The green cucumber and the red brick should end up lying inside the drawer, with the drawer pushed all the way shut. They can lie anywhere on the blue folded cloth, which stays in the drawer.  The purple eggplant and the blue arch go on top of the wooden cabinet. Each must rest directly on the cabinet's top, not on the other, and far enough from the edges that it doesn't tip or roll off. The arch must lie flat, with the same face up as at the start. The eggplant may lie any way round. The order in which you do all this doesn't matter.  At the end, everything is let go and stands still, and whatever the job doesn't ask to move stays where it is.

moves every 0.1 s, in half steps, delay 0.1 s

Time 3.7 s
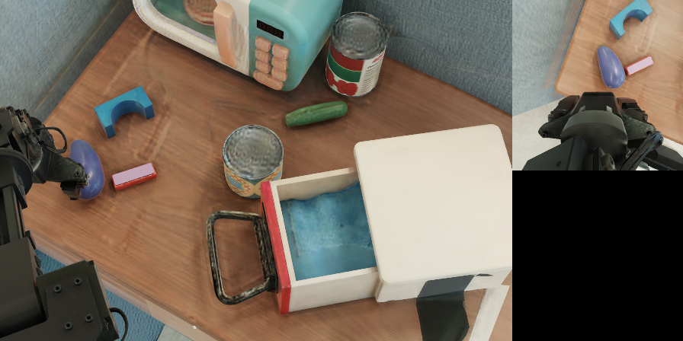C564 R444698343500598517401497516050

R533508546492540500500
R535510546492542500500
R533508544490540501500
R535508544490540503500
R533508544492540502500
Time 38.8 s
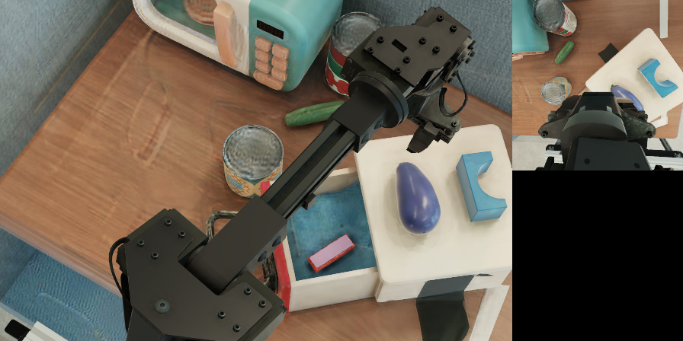C564 R527671346492599509422488562042

R476510536502532506500
R478514539504534504500
R478518537504534504500
R478520537504534504500
R476526537506534504500
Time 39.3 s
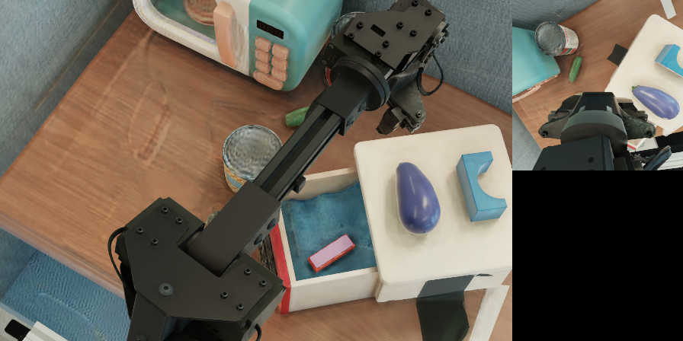C564 R524674353493599514445484582042

R476532536506534504500
R474544534504532504500
R474554534504532504500
R474560532502530504500
R476562528502528504500
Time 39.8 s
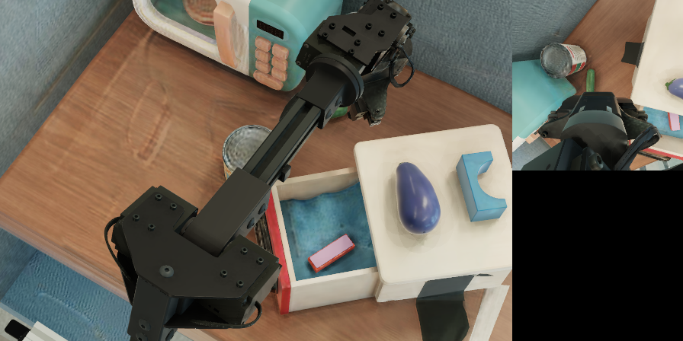C564 R520685363498597524478476595042

R483540515500516502500
R485536513498510500500
R487534517502516500500
R485538515500514502500
R487528509500508500500
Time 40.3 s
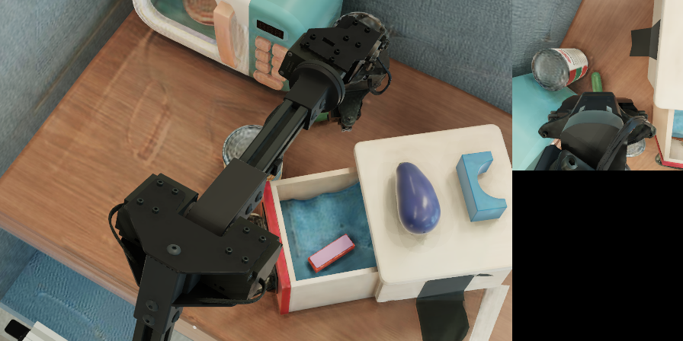C564 R518695367500597526495474596042

R490522507500504500500
R490522505500504500500
R492520504
R492516504
R492516504498502500500
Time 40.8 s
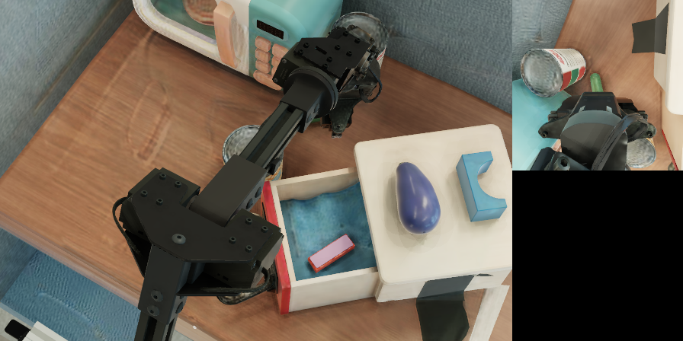C564 R517699368502596527498473596042

R492518504
R492516504500502500500
R492512502
R492506502
R492502502
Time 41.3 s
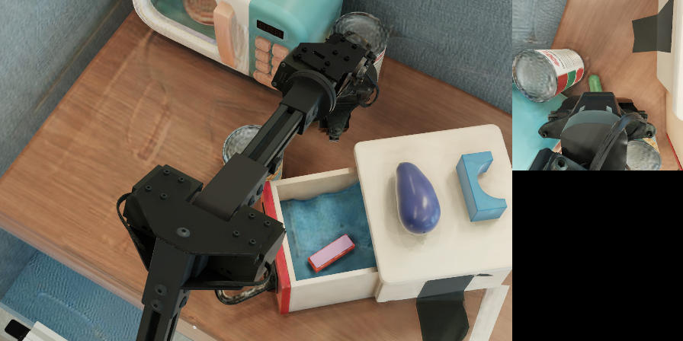C564 R517702368502596527500473596042

R492502502
R494502502
R494502502
R494500502
hold
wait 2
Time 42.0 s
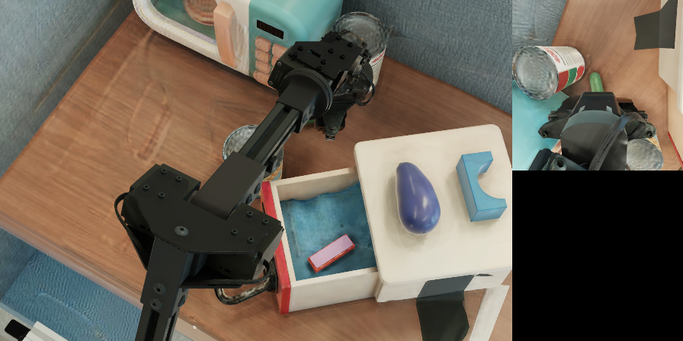C564 R516702369502596527500473596042

hold
R500516504
R501526510
R498526508
R498520506
R500516508
R500516506
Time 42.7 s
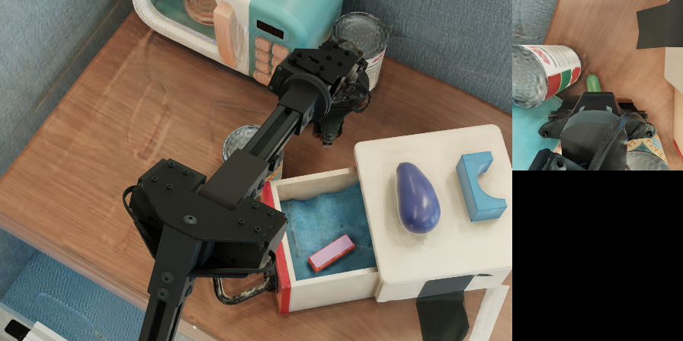C564 R516709370501597525500475597042

R500516506
R502512508
R500512508
R500512508
R500506506
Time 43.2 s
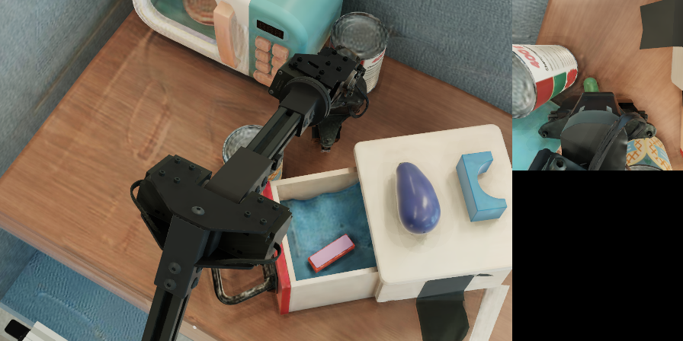C564 R516712370501597525500475597042

R500504502
R500504502500500500460
R500504502500500500460
R498502502500500500473
R500500502500500500482
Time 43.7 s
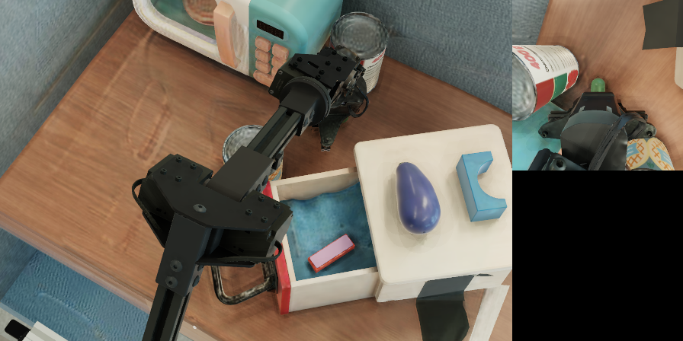C564 R516713371501597525500475597018

R500500502500500500482
R500500500500500500482
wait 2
R500478498
R502454496
R501422480498494500490
R502394468498486500490
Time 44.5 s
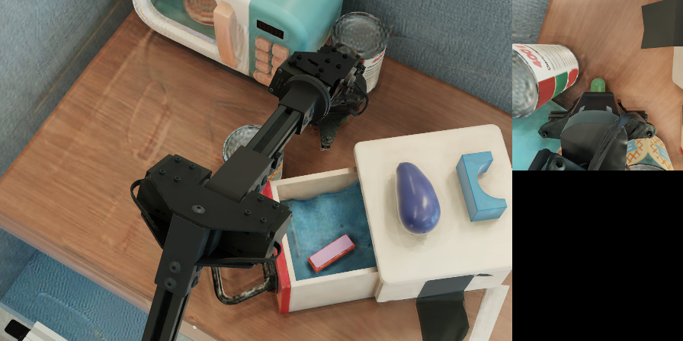C564 R515710370500597524500476597018

R503386454496478498490
R502394440492472498490
R506408432492470496490
R504418428492468496490
R502440426490468497490
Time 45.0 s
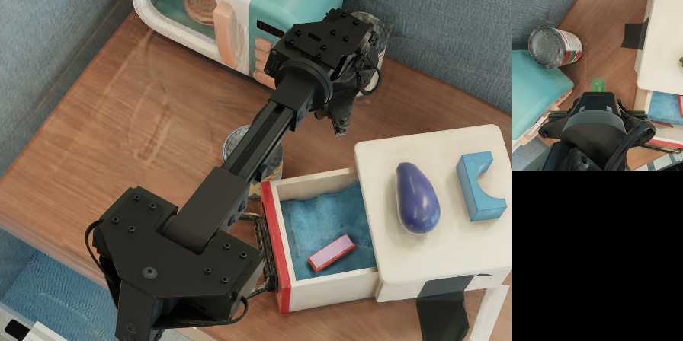C564 R514685359497598518476482595018

R504456430490470495490
R502482428488470495490
R502500430490468495490
R501500454494482498490
R504506464496488498490
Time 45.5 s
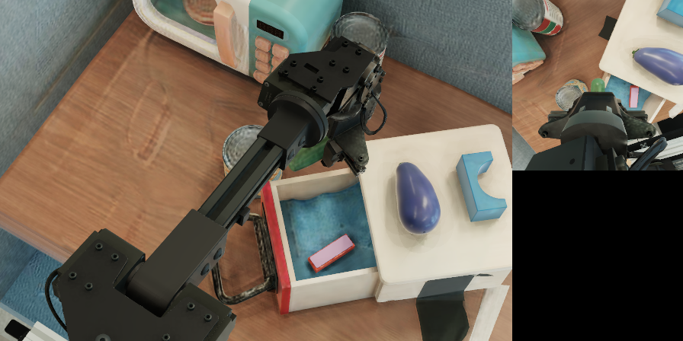C564 R514680343498600508449492586018

R504512462496482496490
R504514462498484496490
R504506474500490496490
R503506480500492496490
R503508484500492496490
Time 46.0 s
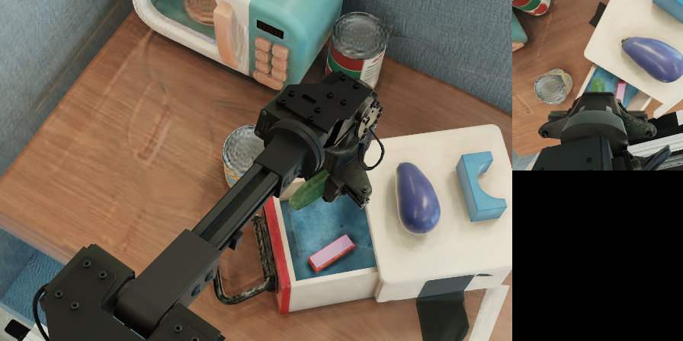C564 R514684336498600503439497579018

R503506484500494498490
R505506484500494498490
R505506484
R503506486500496498490
R503504488500494498490
